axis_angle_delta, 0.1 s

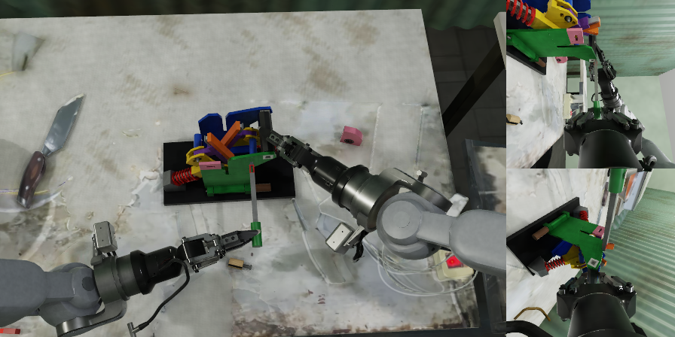R 495 -48 169, 68 65 -34, -4 50 87, 22. L 318 -17 174, 28 -96 0, -2 0 100, 16. Camera 119 -7 996, 35 -2 -94, -5 -100 0

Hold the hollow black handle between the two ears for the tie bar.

right position: 0.2 0.0 -0.1; rotation: 0.06 1.00 -0.03 0.7; gripper: 0.0
left position: 0.0 0.0 0.0; gripper: 0.0
